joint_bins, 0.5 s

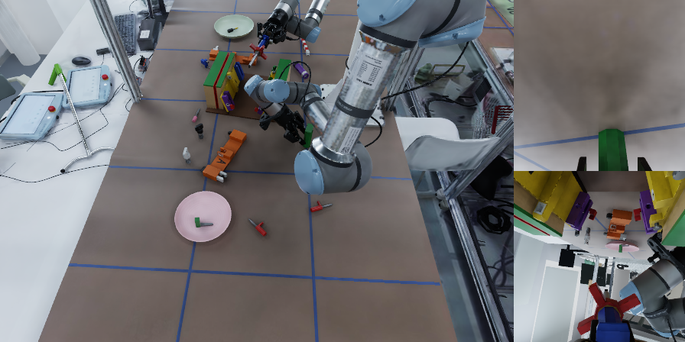R joints 24 -73 95 8 87 189, 400 -72 266, 39 90 -18, -92 38 -11, 26. L joints -28 -121 -96 -56 -141 -29, 221 241 44, -68 19 -71, -27 -96 0, 53. Camera 377 1112 1026, 3 -58 -82, -100 -4 0

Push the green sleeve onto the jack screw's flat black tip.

128 128 128 128 128 128 0 129 129 129 124 128 126 157
